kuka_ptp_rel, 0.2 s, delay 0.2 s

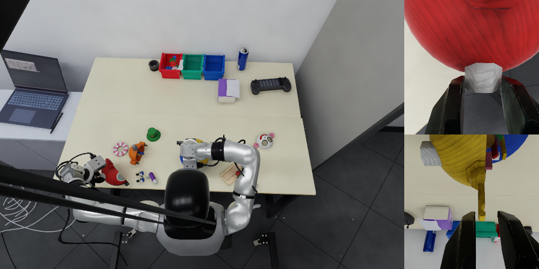R joints -124 -35 94 -11 -5 3 73, 296 16 197, 51 -2 -86, 2 100 -1, 19. L joints -46 104 -75 31 -51 -1 -65, 189 409 91, 19 -21 -96, -71 -70 1, 28. Camera -110 -47 1058, 47 3 -88, 2 -100 -2

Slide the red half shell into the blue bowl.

R: GRIP(18.2)
L: PTP_REL {A1 0.11, A2 -0.06, A3 -0.05, A4 0.05, A5 -0.25, A6 0.01, A7 0.15}
L: GRIP(0.0)
